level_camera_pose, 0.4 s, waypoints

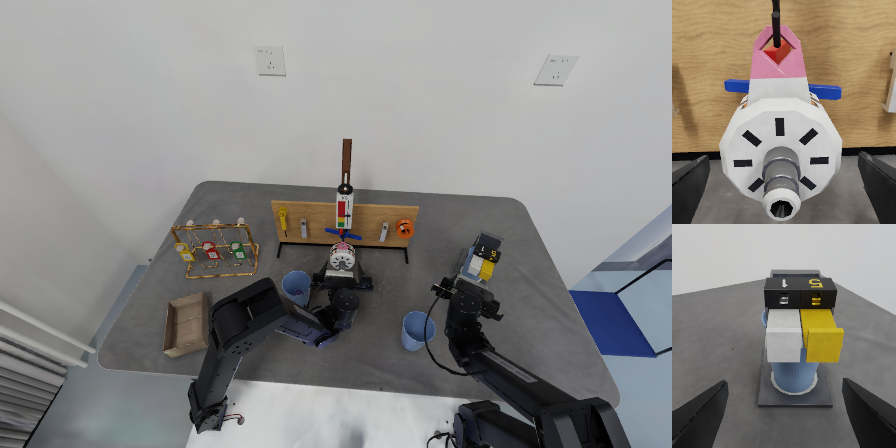R 372 699 407, 50 26 83, 86 0 -52, 69. L 26 724 482, 5 12 99, 100 1 -5, 90. Camera 845, 1 75 67, 100 -1 0
R593675352550526583586500448069 L507681371505512599600501495090

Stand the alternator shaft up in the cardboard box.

L506680365504512599600500496090
